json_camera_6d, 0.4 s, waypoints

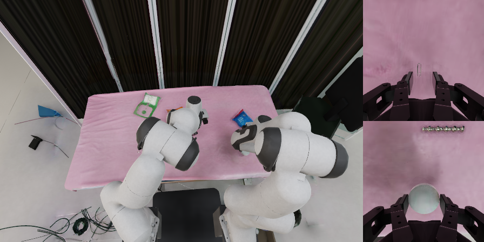R 387 172 1172, 1 54 84, 100 -2 0, 51. L 71 67 1279, 2 54 84, 26 81 -52, 33. Camera 1153, -1 -54 -84
{"right": {"position": [0.387, 0.172, 1.172], "rotation": [-0.016, -0.843, 0.538, 1.000, -0.017, 0.004], "gripper": 0.051}, "left": {"position": [0.071, 0.067, 1.279], "rotation": [0.965, -0.228, 0.127, 0.260, 0.812, -0.523], "gripper": 0.033}}

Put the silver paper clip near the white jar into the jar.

{"right": {"position": [0.388, 0.172, 1.172], "rotation": [-0.013, -0.844, 0.536, 1.000, -0.015, -0.001], "gripper": 0.011}, "left": {"position": [0.079, 0.064, 1.298], "rotation": [0.969, -0.214, 0.123, 0.247, 0.815, -0.525], "gripper": 0.033}}
